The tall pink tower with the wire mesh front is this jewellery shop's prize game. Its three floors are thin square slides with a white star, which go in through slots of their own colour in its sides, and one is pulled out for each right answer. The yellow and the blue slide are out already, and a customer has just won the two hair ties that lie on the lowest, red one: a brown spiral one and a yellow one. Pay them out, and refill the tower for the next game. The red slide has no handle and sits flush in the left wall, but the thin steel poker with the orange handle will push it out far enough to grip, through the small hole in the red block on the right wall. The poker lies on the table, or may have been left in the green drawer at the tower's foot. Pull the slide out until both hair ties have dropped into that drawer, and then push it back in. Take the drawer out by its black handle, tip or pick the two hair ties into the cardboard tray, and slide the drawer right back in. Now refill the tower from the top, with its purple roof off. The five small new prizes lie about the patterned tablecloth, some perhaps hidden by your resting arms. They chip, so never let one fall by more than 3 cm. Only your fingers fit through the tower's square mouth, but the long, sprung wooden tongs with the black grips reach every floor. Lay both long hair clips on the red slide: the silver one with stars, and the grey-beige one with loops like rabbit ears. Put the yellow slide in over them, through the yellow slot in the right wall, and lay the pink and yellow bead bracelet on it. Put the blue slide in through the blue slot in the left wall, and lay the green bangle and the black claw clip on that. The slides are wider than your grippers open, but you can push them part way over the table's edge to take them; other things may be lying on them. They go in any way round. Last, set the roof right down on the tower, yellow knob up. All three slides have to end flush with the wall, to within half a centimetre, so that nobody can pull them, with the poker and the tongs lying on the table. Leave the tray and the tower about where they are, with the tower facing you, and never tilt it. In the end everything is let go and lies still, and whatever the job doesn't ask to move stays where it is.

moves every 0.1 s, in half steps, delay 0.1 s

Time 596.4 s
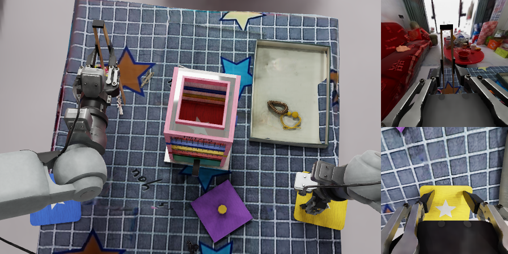C575 R575792284485599505523498597070e638666227 L454726357504532595600500496033e374665263

R476484500 L499534498499500498500
R455488502 L499536498
R451496503501498502500 L497532499
R455502502 L499528498
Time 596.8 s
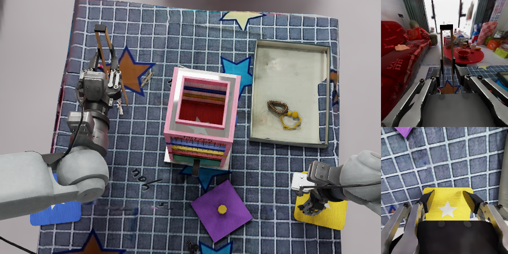C575 R572791284486599505523499597070e638666228 L454731357504532595600499496033e375667264

R471510501 L499516498
R486514500 L499508498
R498510501
R503504498
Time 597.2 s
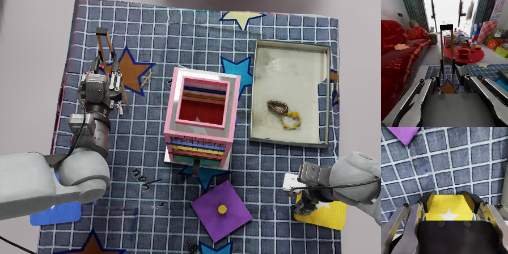C575 R569793283486599505523499597070e637668230 L454734357504533594600500496033e376668265

R507500500
R512500499
R512500499
R514500500
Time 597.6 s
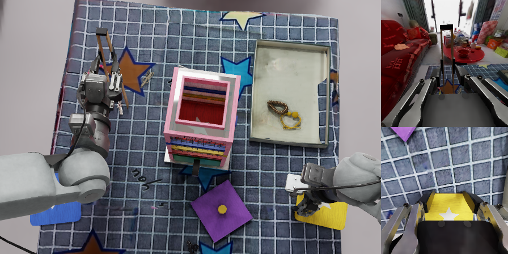C575 R570793283485599505522499597070e638667230 L454734357504533594600500496033e376668265

R517500500
R517500500e503486501
R510500500e501490504
R506500501
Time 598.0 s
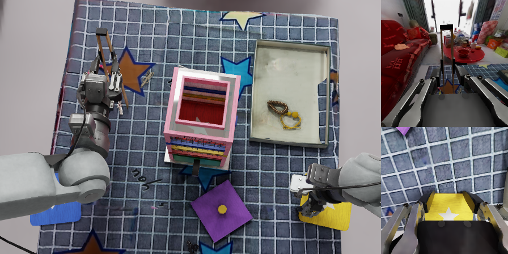C575 R573793283485599505522499598070e638666229 L454734357504533594600500496033e376668265

hold
hold
L500500500500500500467
L500500500500500500467
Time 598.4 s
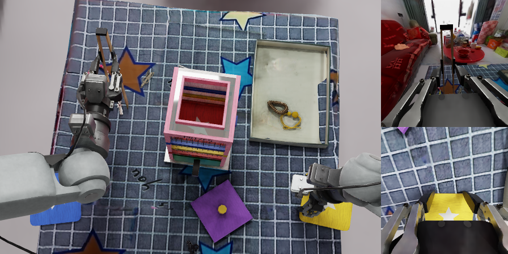C575 R573793283485599505522499598070e638665229 L454734357504533594600500496030e376668265

L500500500500500500473
L500500500500500500473
L500500500500500500473
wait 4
L500464500
L502430499
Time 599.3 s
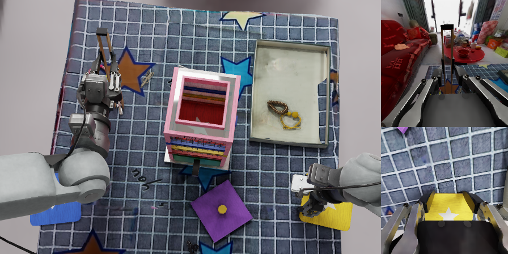C575 R573793283485599505522499597070e638665229 L454733356504534594600500496028e374666263

L519396496500512500490
L536390489498524501490
L545382484498530504490e461460427
L552382481496534505490e466466426
